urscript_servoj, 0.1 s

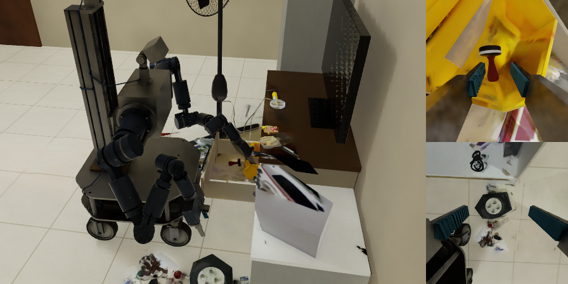R joints 121 -66 60 133 33 -127 -130, 318 -429 459, 33 0 -94, -1 -100 0, 92. L joints -103 -108 145 -90 23 83 -81, 514 102 377, 58 -15 -80, 33 -85 40, 38. Camera 473 -1494 1605, -9 82 -56, 99 11 0
servoj([2.1103, -1.1553, 1.0417, 2.3235, 0.5840, -2.2131, -2.2614]) # right
rq_move(1) # right
servoj([-1.8037, -1.8798, 2.5326, -1.5637, 0.3968, 1.4506, -1.4208]) # left
rq_move(150) # left

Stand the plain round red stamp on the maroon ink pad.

servoj([-1.7821, -1.8813, 2.5827, -1.6823, 0.4211, 1.5729, -1.3994]) # left
rq_move(152) # left
